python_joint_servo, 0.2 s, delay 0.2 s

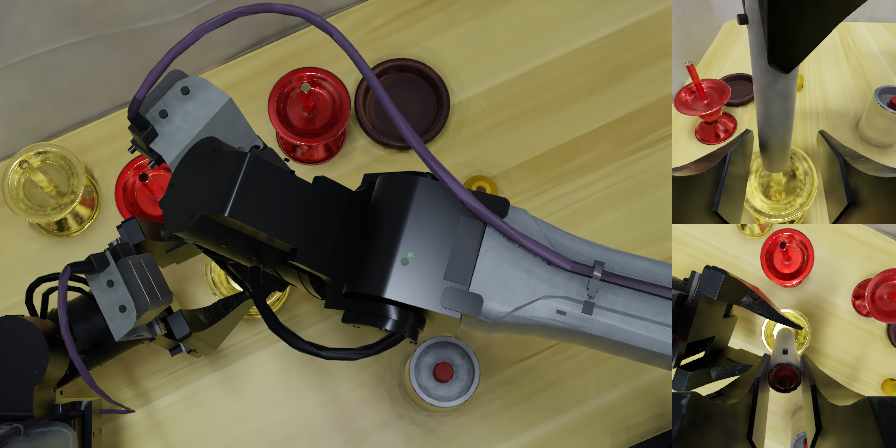R joints 51 102 97 -45 13 19, 307 24 216, 56 34 -76, 47 -88 -4, 24. L joints -21 113 35 86 63 -7, 301 27 131, 9 -99 6, -100 -9 1, 52. Camera 117 23 958, 22 -9 -97, -38 -92 0
right.servo_j([0.882, 1.782, 1.688, -0.790, 0.220, 0.330])
right.gripper.move(0.024)
left.servo_j([-0.374, 1.970, 0.611, 1.493, 1.103, -0.126])
left.gripper.move(0.052)

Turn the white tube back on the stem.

right.servo_j([0.875, 1.769, 1.646, -0.812, 0.257, 0.311])
right.gripper.move(0.013)
